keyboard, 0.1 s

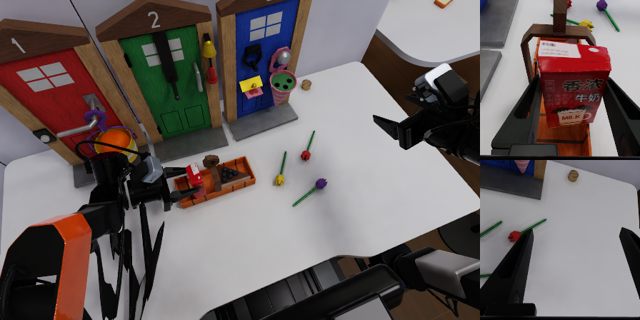R 297 403 336, -30 50 81, 85 -24 46, 71. L -111 580 268, 90 24 36, 37 -2 -93, 51. Camera 677, 0 88 48, 100 0 0

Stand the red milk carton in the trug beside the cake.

L> f1 w2 x42
